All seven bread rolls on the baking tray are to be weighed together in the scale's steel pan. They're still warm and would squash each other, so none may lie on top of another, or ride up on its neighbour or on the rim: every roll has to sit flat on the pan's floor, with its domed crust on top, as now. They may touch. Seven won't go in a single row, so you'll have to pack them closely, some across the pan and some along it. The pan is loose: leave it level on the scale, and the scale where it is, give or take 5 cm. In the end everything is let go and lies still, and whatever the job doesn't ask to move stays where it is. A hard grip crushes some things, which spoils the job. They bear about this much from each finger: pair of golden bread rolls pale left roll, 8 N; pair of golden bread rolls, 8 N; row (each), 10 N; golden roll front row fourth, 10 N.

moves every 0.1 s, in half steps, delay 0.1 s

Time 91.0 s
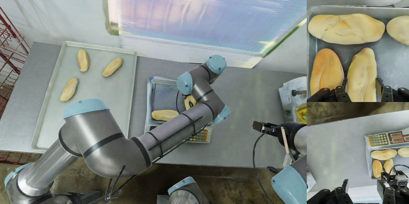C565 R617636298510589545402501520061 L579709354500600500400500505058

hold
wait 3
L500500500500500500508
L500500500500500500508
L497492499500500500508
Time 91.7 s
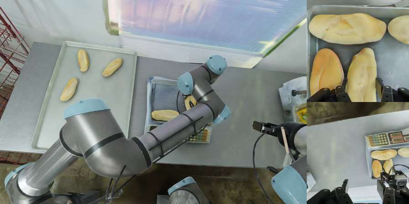C565 R617636298510589545402501520061 L580709354500600500400500505058

L497484499500500500508
L497456499
L498428501
L486388507
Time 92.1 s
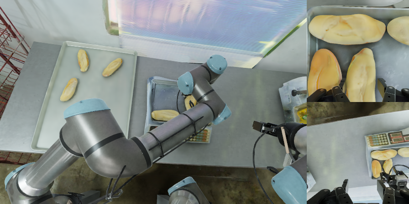C565 R617636298510589545402501520061 L580707354499600499400499505066

L472360516
L446348530502516499500
L422344545502532499500
L432380538502532499500
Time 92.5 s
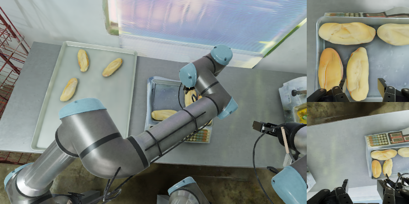C565 R617636298510589545402501520061 L576691356499600499400499508066

L414390547502540499500
L401398553500548500500
L417422545500538500500
L439444534500528500500
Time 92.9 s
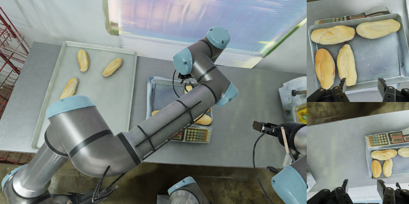C565 R617636298510589545402501520061 L566679362499600500403499525066

L463466519500516500500
L480480510501508497500
L489486506
L495492503
